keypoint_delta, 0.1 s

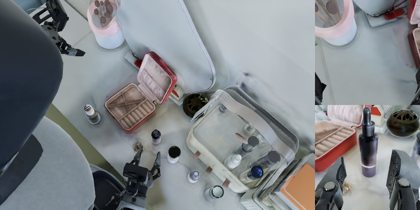R -23 939 203, 29 0 96, 96 0 -29, 53. L -261 796 541, 71 58 40, 50 -1 -87, 121. Camera 1021, 0 93 36, 100 0 0

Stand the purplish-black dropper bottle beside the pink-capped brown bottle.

R501500501497500500505500497
